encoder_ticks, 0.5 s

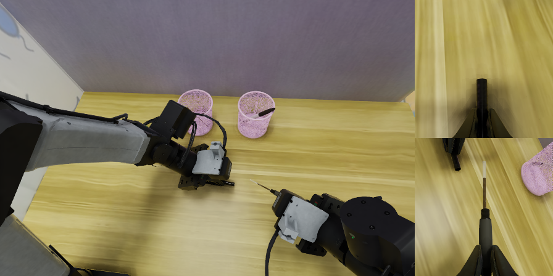R joints 40 37 11 -13 3 -37, 191 -129 81, 63 46 -63, 78 -38 50, 9. L joints -28 107 48 -11 43 61, 248 18 14, -10 -72 -69, -99 13 1, 10. Camera 59 -5 550, 49 10 -86, 10 -99 -6
2507,2465,2170,1901,2081,1622,9,1730,3268,2593,1927,2533,2746,10

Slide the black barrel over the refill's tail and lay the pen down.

2507,2465,2170,1901,2081,1622,4,1731,3253,2719,1743,2530,2846,5
